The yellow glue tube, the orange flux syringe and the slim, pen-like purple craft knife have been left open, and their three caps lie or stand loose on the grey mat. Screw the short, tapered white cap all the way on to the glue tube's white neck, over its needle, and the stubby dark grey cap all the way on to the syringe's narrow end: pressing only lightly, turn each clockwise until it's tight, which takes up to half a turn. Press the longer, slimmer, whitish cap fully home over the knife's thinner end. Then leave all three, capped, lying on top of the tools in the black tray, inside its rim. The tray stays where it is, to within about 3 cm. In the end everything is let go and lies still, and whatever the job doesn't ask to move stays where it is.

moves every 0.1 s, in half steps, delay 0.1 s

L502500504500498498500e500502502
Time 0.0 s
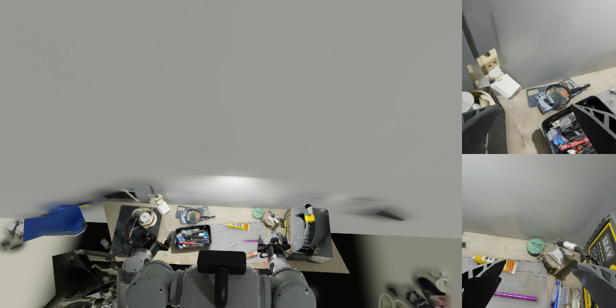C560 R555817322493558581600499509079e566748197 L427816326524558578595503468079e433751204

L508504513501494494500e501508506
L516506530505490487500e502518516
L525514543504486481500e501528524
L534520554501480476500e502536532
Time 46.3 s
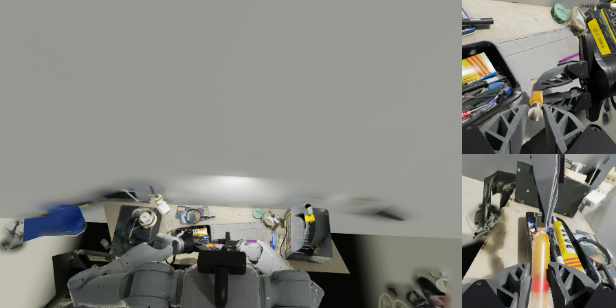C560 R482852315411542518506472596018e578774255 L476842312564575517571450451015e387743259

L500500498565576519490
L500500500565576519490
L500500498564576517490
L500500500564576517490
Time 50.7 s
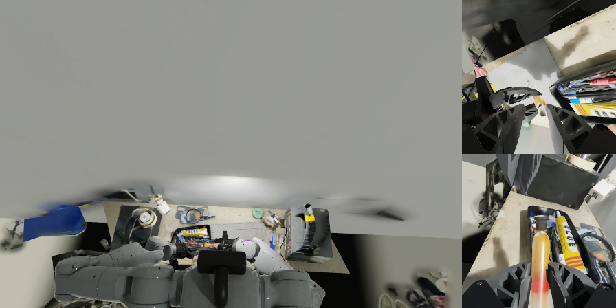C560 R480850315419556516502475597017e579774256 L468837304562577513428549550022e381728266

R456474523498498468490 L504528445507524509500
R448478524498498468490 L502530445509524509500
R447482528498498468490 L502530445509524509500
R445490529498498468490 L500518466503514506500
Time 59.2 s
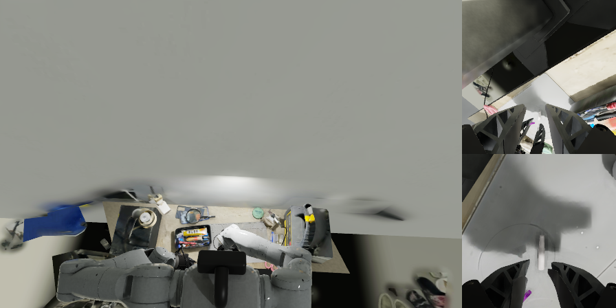C560 R511864319505600505440499580026e572770283 L469844291557582506438538569022e382731265

R500508500
R500510500e497498508
R500512498e497498508
R500508502
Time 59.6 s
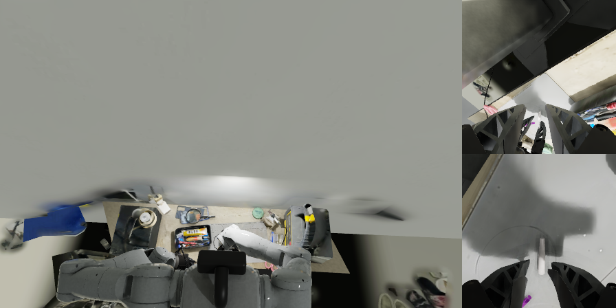C560 R511866319505600505440499580026e572770283 L469844291557582506438538569022e382731265

R500508502
R500510502
R500512500
R500508498
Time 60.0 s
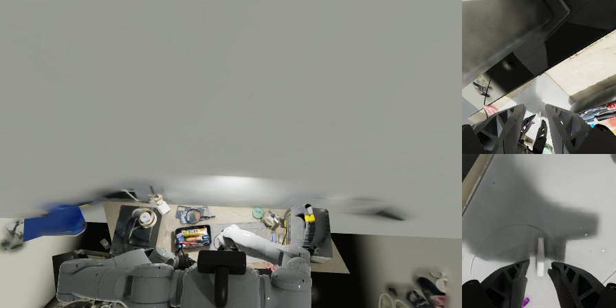C560 R512868319505600505440499580026e571770284 L469844291557582506438538569022e382731265

R500506496
R500506496
R498508496
R498508498
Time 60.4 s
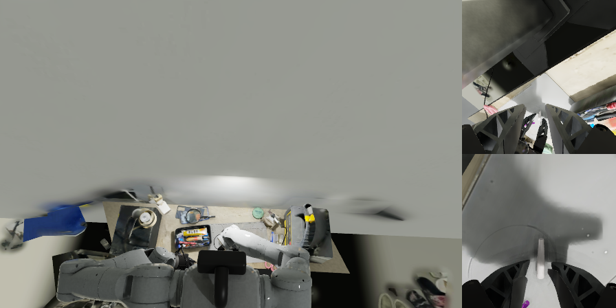C560 R512869319505600505440499580026e571770284 L469844291557582506438538569022e382731265

R498508498
R500508496
R500500500
hold
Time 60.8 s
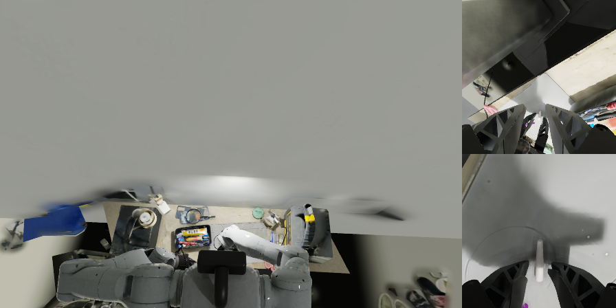C560 R511870320505600505440499580026e570771284 L469844291557582506438538569022e382731265

R500498500
hold
R500500500500500500474
R500500500500500500474
R500500500500500500488
R500500500500500500493
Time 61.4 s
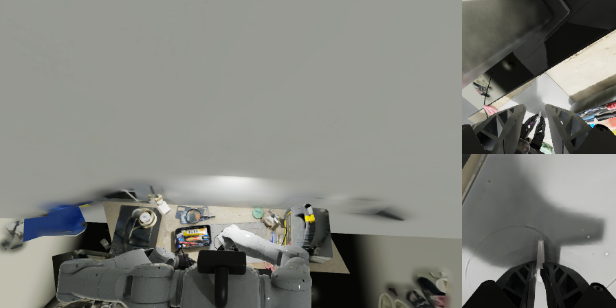C560 R511870320505600505440499580009e570770284 L469844291557582506438538569022e383732266

R500500500500500500493
R500500500500500500493
R506474497 L526506513
R512448497 L549510525
R516452502509498505493 L566508535504506502500
R520466502517498510493 L565508537507512505500
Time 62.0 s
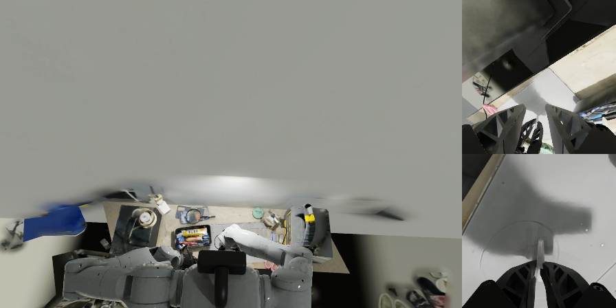C560 R513863319505600506440498580009e575769283 L475846293556583505439538569022e385736267

R525476493519498512493 L567504539509514505500
R515486490511498507493 L541502527506508501500
R519490490511498507493 L543502525506510501500
R526486495518496512493 L552508530507516507500
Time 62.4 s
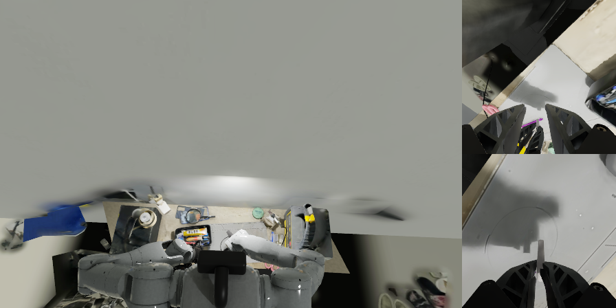C560 R517859320498598519439484578009e585766278 L485847299554584504443533576022e390746272

R539488487518496512493 L571502536509518507500
R525494489511498507493 L543502525506510503500
R525496489511498507493 L541502523506512503500
R529492493517498510493 L552508528507518507500
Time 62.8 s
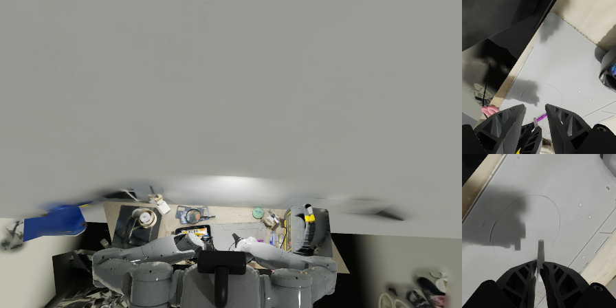C560 R522856319490595530439470573009e594762272 L496848304550586502450527583022e398753278

R545494487517498510493 L571502536509520505500
R529498489509498507493 L541502523504510504500
R533500488509498505493 L541504523505512506500
R536494494517498510493 L554510528507518509500
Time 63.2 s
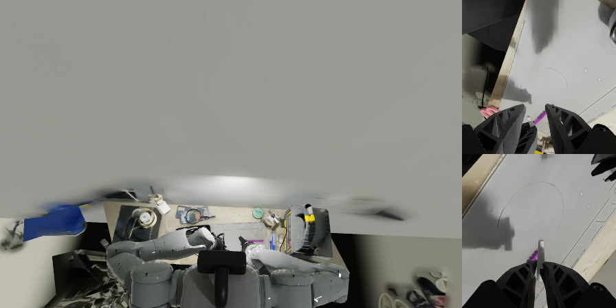C560 R528855318483590540440458568008e601757265 L506849309547588500459522589022e406759285

R549500486519496510493 L571504536511520507500
R531502486509498507493 L539504522506512503500e540496550
R535504486509498507493 L539506522507514505500e545490555
R540498493519498512493 L548514531509520511500
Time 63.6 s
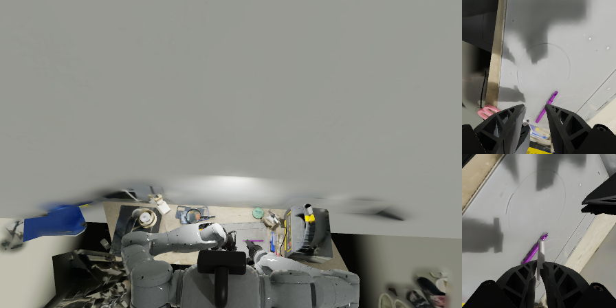C560 R534853317475583550443446561008e607752260 L516851314543590499468516593022e418761295

R556506483517498508493 L564510535509522509500
R556504483517496510493 L554518534511524509500
R553502488519498510493 L546520529511524509500e577480554
R551506486515498506493 L537518524509520509500e570476546
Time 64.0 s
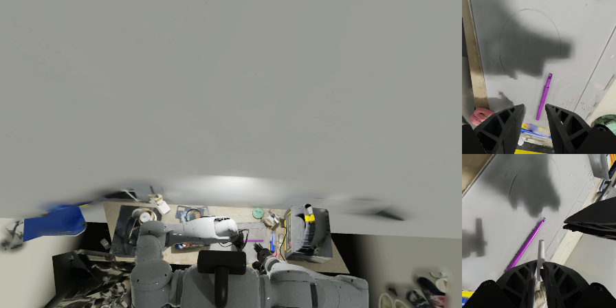C560 R543852316466571562447431550008e611747255 L528854319537593499483508598022e432760305

R531506488509498505493 L520512520507512507500
R529502493506500503493 L514516513505508506500
R525498493506500503493 L513520507504508504500
R527500493504500504493 L513518507504508504500
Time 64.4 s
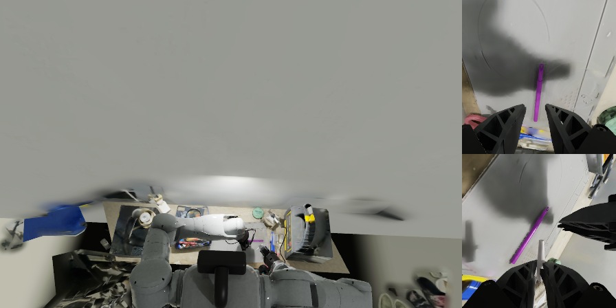C560 R549851315463564567450425543008e612745253 L533857322533594499492504600022e442757311

R522500495504500504493 L509516507502506504500e528488515
R518500496 L509512507502506502500e526486515
R516500496502500502493 L505510509504506502500
R514500496 L504508504
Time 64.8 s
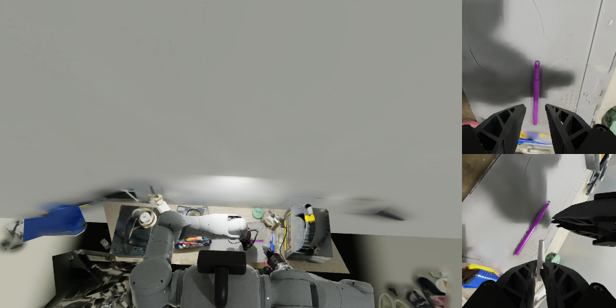C560 R552851314461561569452422540008e613743252 L535860323531595499496502600022e447756312

R516502496502500502493 L506508503502504502500
R512500499504500502493 L506510503
R512502499 L506506503
R508502499 L502504502
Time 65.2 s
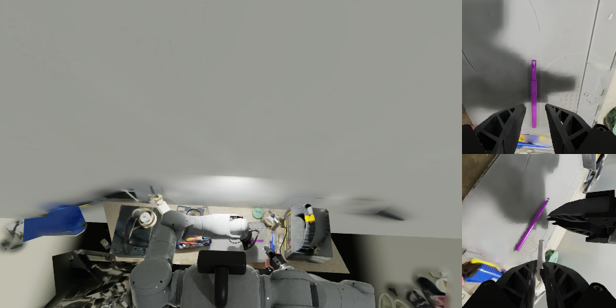C560 R555850314460558571452421538008e613743251 L536862324531595500498501600022e449756313

R506502499 Le507492505
R504502500 Le507492505
hold
hold
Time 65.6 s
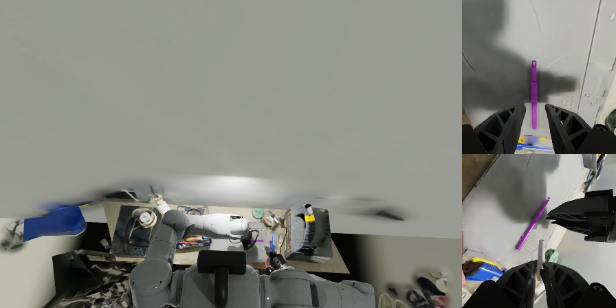C560 R555850313460558571452421538008e613743251 L536862324530595500498501600022e450755313

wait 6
L502504500
L502508500
L502512498
L499510494
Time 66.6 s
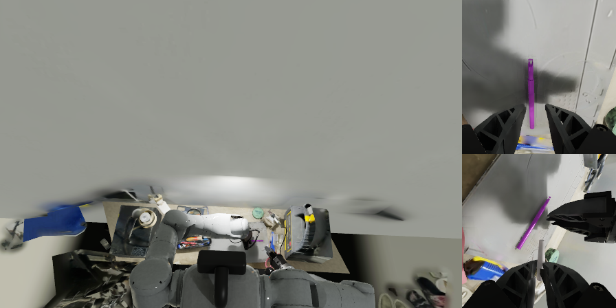C560 R555851313460558571452421538008e613743251 L536863324531595500498500600022e451755313

L499508494
L502510496
L502512496
L499510494
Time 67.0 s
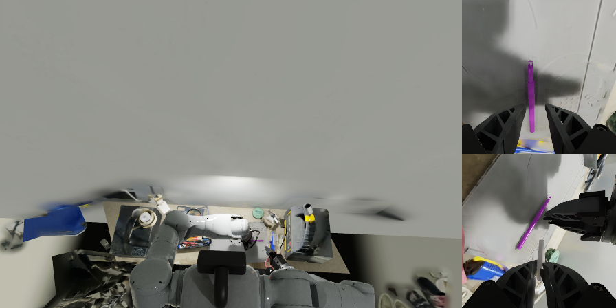C560 R555851313460558571452421538008e613743251 L537865324531595500498500600022e452756313

L499510494
L502512496
L502512496
L500508496
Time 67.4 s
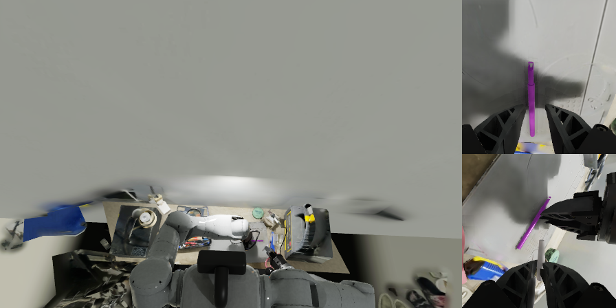C560 R555851313460558571452421538008e613743251 L537866324531595500498500600022e454757312

L499510494
L502512496
L501512494e514500500
L500508496
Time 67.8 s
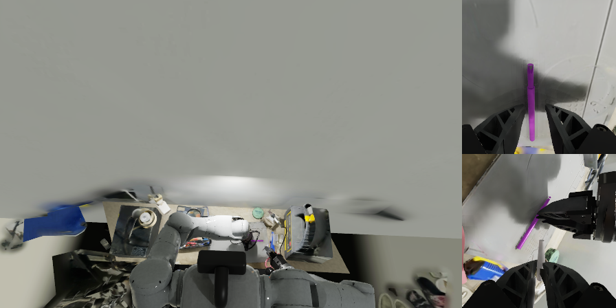C560 R555851313460558571452421538009e613743251 L537868324531595500498501600022e455757311

L498506500
L498506502
L500506498
L500508496
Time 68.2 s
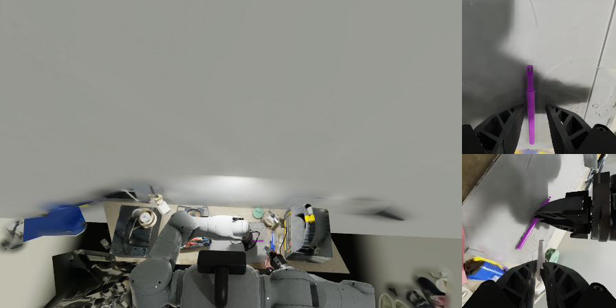C560 R555851313460558571452421538009e613743251 L537869324531595500498500600022e456757311

L499508494
L500508496
L500506496
L500500500
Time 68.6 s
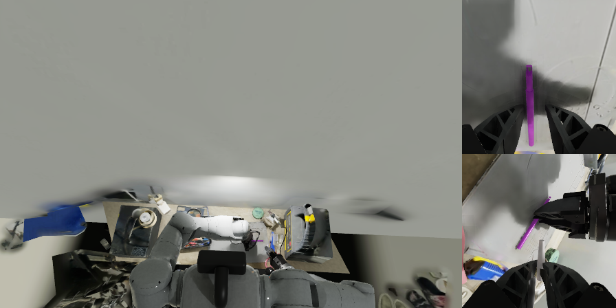C560 R555851313460558571452421538009e613743251 L538870324531595500498500600022e457757311

L500500500
hold
hold
hold
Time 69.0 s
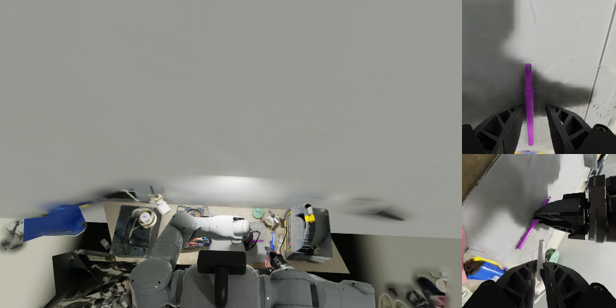C560 R555851313460558571452421538009e613743251 L538870324531595500498500600022e457757311

hold
L499500494
L499500488
L501500490500500498478
L501500492500500498478
L500500498500500500491
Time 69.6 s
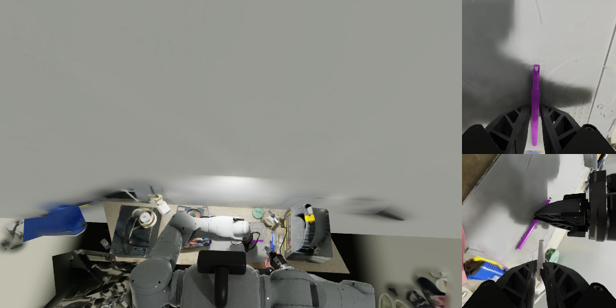C560 R555851313460558571452421538009e613743251 L538870323531595500498500600008e457757311

L502500498500500500494
L502500498500500500494
L500500498500500500494
R490498499 L502476498
R480496500 L504450500
R464492500 L513434505493492493494
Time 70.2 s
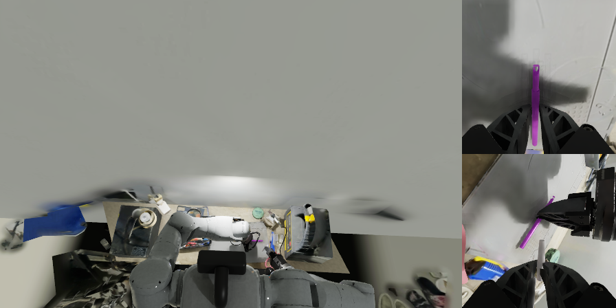C560 R555851313461559571452421539009e613743251 L537867323530595500498500600007e455757312

R458492499 L517434508484482486494
R454492499 L516442512480478484494
R456492499 L518448512480478484494e471486511
R456490499 L518454512480478484494e477488509
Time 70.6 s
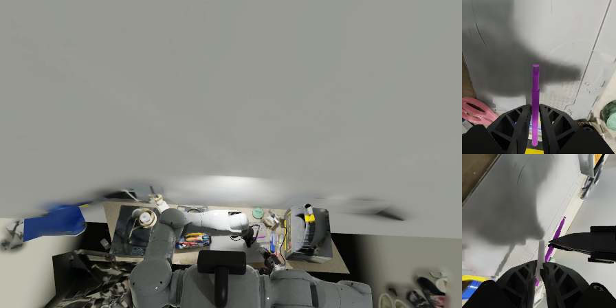C560 R547850313461559571452421539009e611745251 L540855324538592493486513598007e448754314

R456490499 L516460514480478484494
R454490499 L514464513478476484494
R454490499 L515468508478476484494
R454490499 L513474505478476484494
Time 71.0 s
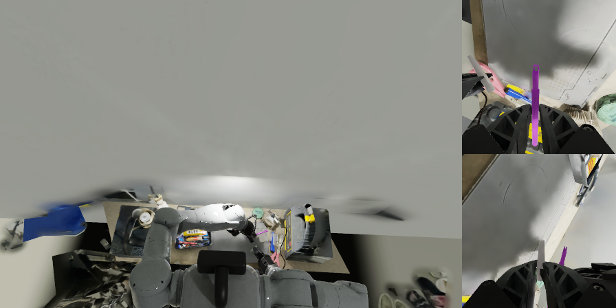C560 R539849312461559571452421539009e610748251 L543847327550586487472530591007e443753315

R458492499 L510480503480478484494
R472492501 L504490502489486491494
R476492503 L502494500489488493494
R476492503 L502492498487488491494
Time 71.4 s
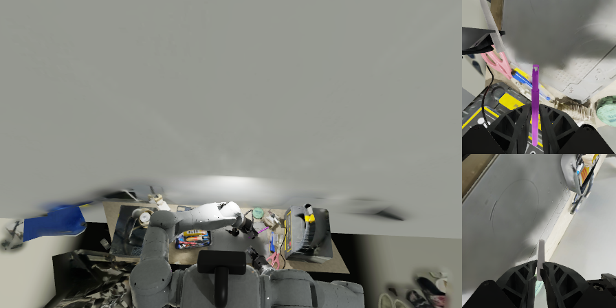C560 R533848312461559570452421539009e608751251 L544844327559579484464543583007e440755312

R474492503 L500496500489488491494
R480494502 L500498500491490493494
R488494503 L500498498496494496494
R491494505 L498498498496494496494
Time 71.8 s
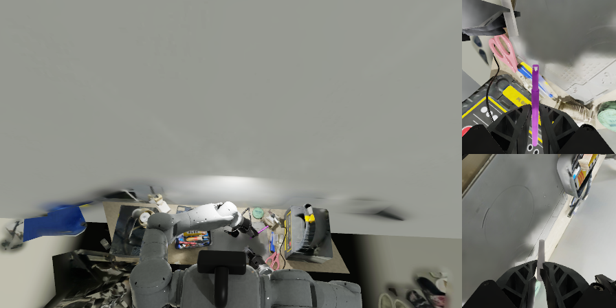C560 R529847312460559571452421539009e607752252 L545843327564575483461550577007e438757311

R493492509 L497498494491492495494
R491490511 L495498493491490495494
R491490511 L495498493491490493494
R491492511 L495498493491492493494
